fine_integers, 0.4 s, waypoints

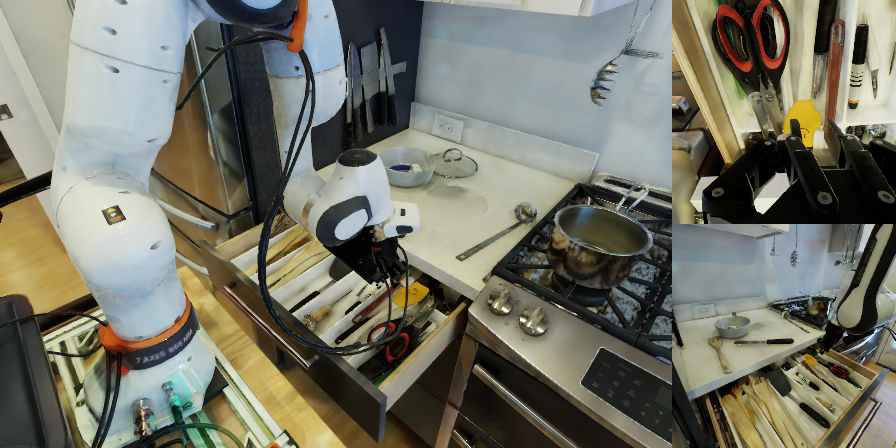R 469 -85 -2, 27 -8 -96, 8 99 -5, 29. Camera -50 -505 637, 52 62 -59, 75 -66 -2
46886,-8458,-231,1108,28613,-948,2855

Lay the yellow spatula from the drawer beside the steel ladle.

46753,-8379,-10852,1161,28663,-991,2866
